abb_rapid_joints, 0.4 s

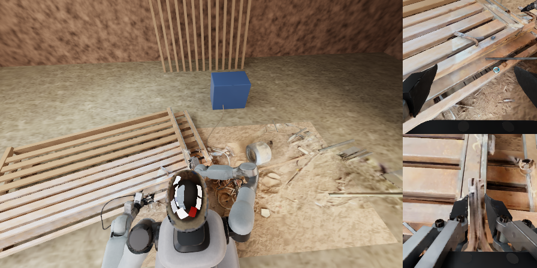R joints 9 62 -74 91 101 -10 44, 586 13 305, 64 25 -73, 37 -93 0, 20. L joints 122 -65 -70 -136 -34 26 24, 302 327 436, 78 -23 -58, -28 -96 0, 92. Camera -100 -35 1562, 63 -4 -77, -7 -100 -1
T_ROB_R: MoveAbsJ [9.3,62.0,-73.8,90.6,101.0,-10.4,44.2], vmax, fine, tool0;
T_ROB_R: g_MoveTo 19.8;
T_ROB_L: MoveAbsJ [121.5,-64.8,-70.2,-135.9,-34.0,26.0,24.4], vmax, fine, tool0;
T_ROB_L: g_MoveTo 92.2;

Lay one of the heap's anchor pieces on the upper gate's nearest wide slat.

T_ROB_R: MoveAbsJ [9.9,72.1,-74.1,80.8,103.3,-11.6,43.3], vmax, fine, tool0;
T_ROB_R: g_MoveTo 0.0;
